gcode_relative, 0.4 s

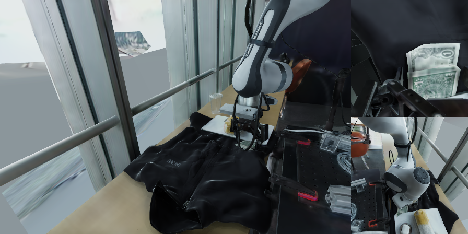R 457 -47 -11, -7 13 -99, 94 -33 -11, 83. Camera 345 571 404, 54 -73 -42, -82 -56 -8

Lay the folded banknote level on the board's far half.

G91 G1 X0.5 Y0.0 Z-0.4 A0.0 B0.0 C0.0 S82.7
